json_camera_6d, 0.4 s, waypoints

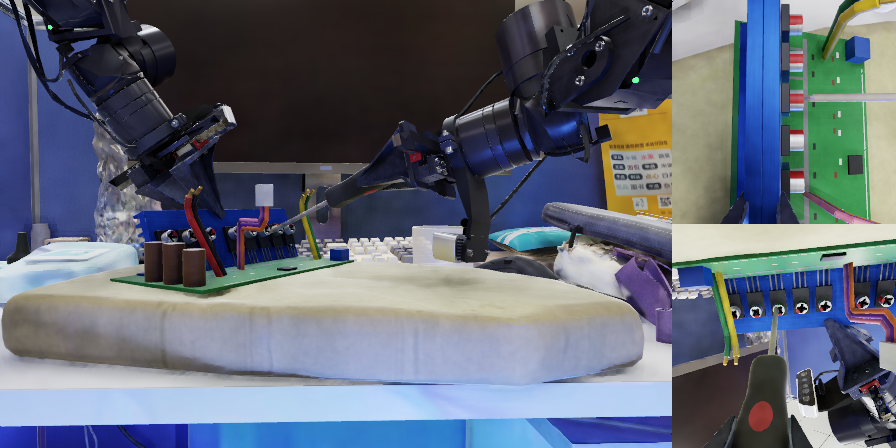R 39 -44 484, -80 26 54, -57 -6 -82, 26. L -135 -12 521, 52 79 33, 80 -32 -51, 16. Camera 123, 0 -100 -5
{"right": {"position": [0.039, -0.044, 0.484], "rotation": [0.178, 0.965, -0.193, -0.574, -0.057, -0.817], "gripper": 0.026}, "left": {"position": [-0.135, -0.012, 0.521], "rotation": [0.297, -0.531, 0.794, 0.799, -0.317, -0.511], "gripper": 0.016}}

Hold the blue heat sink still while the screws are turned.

{"right": {"position": [0.041, -0.047, 0.479], "rotation": [0.181, 0.966, -0.187, -0.574, -0.051, -0.817], "gripper": 0.000}, "left": {"position": [-0.129, -0.006, 0.514], "rotation": [0.323, -0.505, 0.800, 0.789, -0.323, -0.522], "gripper": 0.000}}
